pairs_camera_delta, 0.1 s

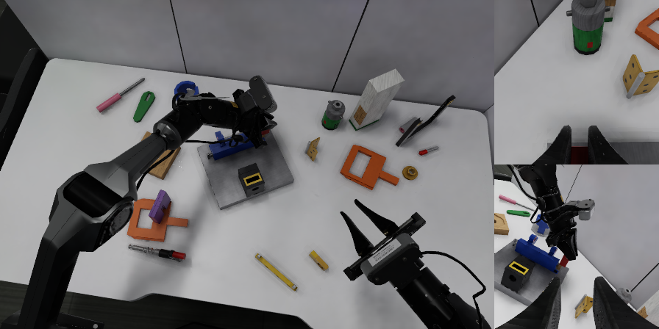R 176 80 621, -52 -69 50, 73 -66 -16, 22. L 52 -100 876, 66 2 75, 36 87 -33, 11. Camera 870, 0 -38 -92

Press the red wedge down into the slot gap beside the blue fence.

R: grip=-1 | L: position x=+0 y=+3 z=+1 rotation rx=-1.3 ry=+0.2 rz=-0.7 grip=-11
